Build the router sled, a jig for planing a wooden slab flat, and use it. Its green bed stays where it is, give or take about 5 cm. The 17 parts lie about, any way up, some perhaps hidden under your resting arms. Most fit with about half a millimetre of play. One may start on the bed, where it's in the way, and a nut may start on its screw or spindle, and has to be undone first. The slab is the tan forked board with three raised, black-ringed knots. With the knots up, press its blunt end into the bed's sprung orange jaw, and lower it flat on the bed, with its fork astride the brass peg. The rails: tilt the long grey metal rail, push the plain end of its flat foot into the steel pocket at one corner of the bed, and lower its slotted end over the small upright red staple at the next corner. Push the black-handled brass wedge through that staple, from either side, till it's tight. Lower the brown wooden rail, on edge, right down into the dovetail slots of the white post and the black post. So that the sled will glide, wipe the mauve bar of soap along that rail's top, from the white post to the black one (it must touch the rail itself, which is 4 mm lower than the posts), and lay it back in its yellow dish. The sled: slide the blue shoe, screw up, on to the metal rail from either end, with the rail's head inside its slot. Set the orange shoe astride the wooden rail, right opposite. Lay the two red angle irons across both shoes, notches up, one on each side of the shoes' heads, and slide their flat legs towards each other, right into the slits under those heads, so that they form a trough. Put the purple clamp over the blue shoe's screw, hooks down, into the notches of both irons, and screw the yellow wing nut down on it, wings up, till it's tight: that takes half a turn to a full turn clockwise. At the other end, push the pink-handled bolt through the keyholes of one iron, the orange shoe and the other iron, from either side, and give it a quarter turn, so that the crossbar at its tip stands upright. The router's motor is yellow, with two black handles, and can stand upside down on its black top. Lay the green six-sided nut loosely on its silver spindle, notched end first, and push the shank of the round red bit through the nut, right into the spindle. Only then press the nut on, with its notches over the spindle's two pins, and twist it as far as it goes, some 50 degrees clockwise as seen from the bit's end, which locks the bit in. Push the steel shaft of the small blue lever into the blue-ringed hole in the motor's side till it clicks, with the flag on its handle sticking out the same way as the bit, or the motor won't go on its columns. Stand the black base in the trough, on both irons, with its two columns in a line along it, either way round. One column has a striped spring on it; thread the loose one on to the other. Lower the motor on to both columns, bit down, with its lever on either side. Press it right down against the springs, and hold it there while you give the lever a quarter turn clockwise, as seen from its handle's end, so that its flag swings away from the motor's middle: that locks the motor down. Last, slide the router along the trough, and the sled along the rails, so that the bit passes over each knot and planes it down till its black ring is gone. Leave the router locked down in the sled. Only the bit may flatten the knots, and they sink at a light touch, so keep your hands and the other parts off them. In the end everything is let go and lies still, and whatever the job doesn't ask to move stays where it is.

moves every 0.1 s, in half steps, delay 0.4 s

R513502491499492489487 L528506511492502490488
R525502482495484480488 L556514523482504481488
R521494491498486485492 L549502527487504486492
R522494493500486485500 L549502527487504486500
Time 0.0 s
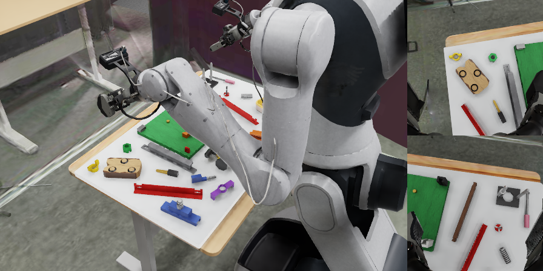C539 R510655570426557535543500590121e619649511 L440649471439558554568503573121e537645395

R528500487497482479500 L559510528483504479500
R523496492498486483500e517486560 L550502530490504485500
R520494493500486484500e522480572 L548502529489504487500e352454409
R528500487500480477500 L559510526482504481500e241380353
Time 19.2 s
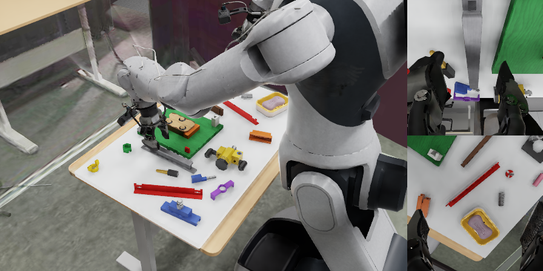C539 R529656557457590500500500600109e630623558 L465707489523596487556498583055e491618436

L497498503
L497498503
L497498503
L497498503
L497498503
L497498503
L498498501
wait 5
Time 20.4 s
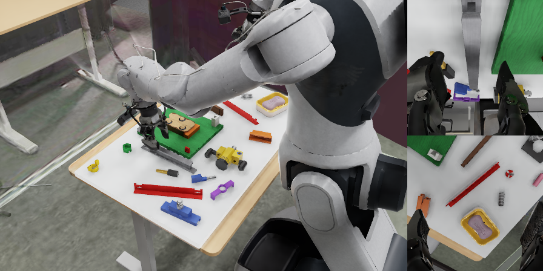C539 R529656557457590500500500600109e630623558 L465707489522597487556498583055e491618435

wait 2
L515506490498502499489
L530514479498502499489
L527514482498502499493
L523516483
L522516485e491504473
L523518483e489500472
L508516486
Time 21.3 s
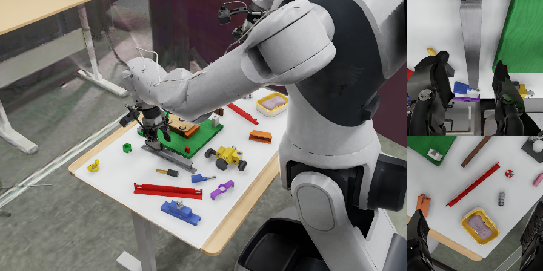C539 R529656557457590500500500600109e630623558 L468708487522597486556499583045e491620432

L503514497
L505516497
L507512498
L505512497e492492500
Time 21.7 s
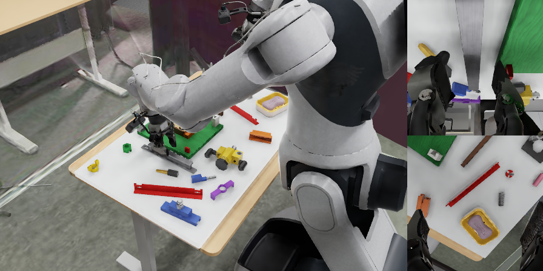C539 R529656557457590500500500600109e630623558 L472711484522596486556499583044e490622428

L505514497e491490502
L496514493
L499512496
L502506501500500500460
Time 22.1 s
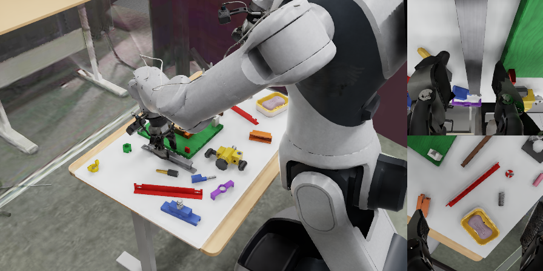C539 R529656557457590500500500600109e630623558 L473713484522596486556499583044e490622428

L502502501500500500460
L502502501500500500468
L502502501500500500481
L502502501500500500481
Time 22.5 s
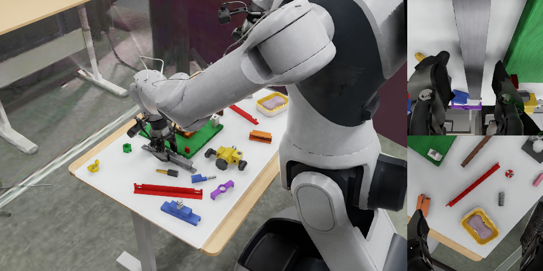C539 R529656557457590500500500600109e630623558 L473715483522597486556499583038e490621428

L502502501500500500481
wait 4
L500472500500504500490
L498442501500506500490
L492448506504522501490
L489468510506536502490
L496484507504538499490e479472509
